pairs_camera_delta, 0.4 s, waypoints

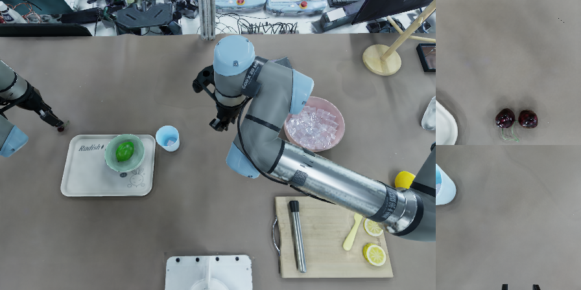R 32 -65 732, 1 33 94, 69 -68 23, 27. L -572 -99 838, 0 33 94, -70 -67 24, 76. Camera 823, 0 -34 -94

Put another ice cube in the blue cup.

R: position x=+181 y=+10 z=+24 rotation rx=-0.1 ry=+5.3 rz=+16.1 | L: rotation rx=+0.1 ry=+0.0 rz=-0.1
